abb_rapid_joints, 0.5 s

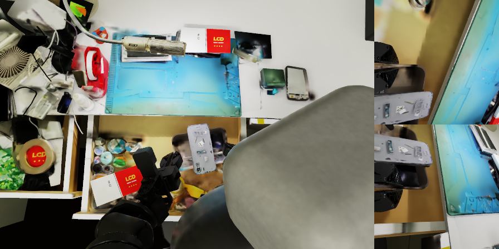R joints 49 -19 26 -126 -38 15 -22, 182 -45 -2, 62 30 -73, -10 -89 -45, 5. L joints 49 29 -9 -135 49 36 23, 193 130 0, 51 -30 -81, -5 -94 33, 5. Camera 140 100 882, 16 -4 -99, -23 -97 0
T_ROB_R: MoveAbsJ [48.8,-18.8,25.5,-125.9,-37.5,14.7,-22.4], vmax, fine, tool0;
T_ROB_R: g_MoveTo 4.6;
T_ROB_L: MoveAbsJ [48.6,28.5,-8.6,-135.5,48.9,36.4,23.2], vmax, fine, tool0;
T_ROB_L: g_MoveTo 4.6;

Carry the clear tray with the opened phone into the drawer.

T_ROB_R: MoveAbsJ [42.5,-11.7,31.8,-109.9,-34.3,4.2,-22.9], vmax, fine, tool0;
T_ROB_R: g_MoveTo 0.0;
T_ROB_L: MoveAbsJ [42.1,32.4,-8.3,-124.0,47.3,35.1,12.8], vmax, fine, tool0;
T_ROB_L: g_MoveTo 0.0;
